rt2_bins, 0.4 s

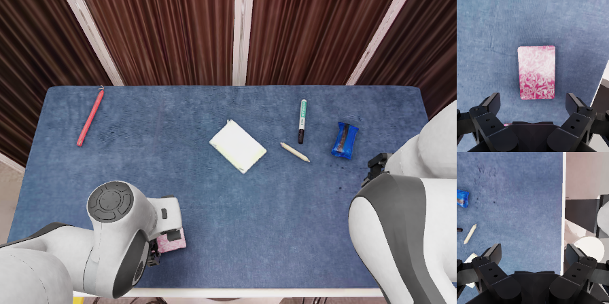R 325 -256 311, -2 0 -100, -100 3 2, 85. L 315 179 64, 1 0 -100, -97 -23 -1, 85. Camera 181 -1 884, 40 0 -91, 1 -100 1

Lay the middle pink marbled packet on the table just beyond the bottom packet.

0 128 128 128 128 128 128 0 128 119 118 128 128 128 1
